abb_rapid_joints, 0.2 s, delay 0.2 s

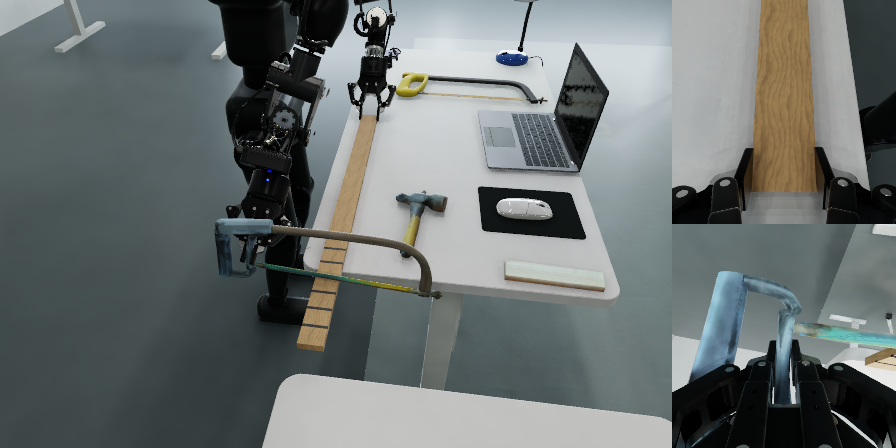R joints 63 -15 -97 79 79 -25 6, 126 -614 53, -14 -76 -63, 98 -1 -20, 15. L joints -58 12 25 -70 -56 -4 14, 263 41 16, 1 -61 -79, -100 -2 1, 46. Camera 434 -1277 703, -16 76 -63, 98 19 -2
T_ROB_R: MoveAbsJ [63.3,-14.9,-97.0,79.3,78.6,-25.0,5.9], vmax, fine, tool0;
T_ROB_R: g_MoveTo 14.7;
T_ROB_L: MoveAbsJ [-58.4,12.3,25.1,-70.1,-56.4,-3.7,14.1], vmax, fine, tool0;
T_ROB_L: g_MoveTo 45.7;

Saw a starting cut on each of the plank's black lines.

T_ROB_R: MoveAbsJ [63.9,-13.4,-97.7,76.6,78.3,-24.4,3.9], vmax, fine, tool0;
T_ROB_R: g_MoveTo 0.0;
T_ROB_L: g_MoveTo 0.2;
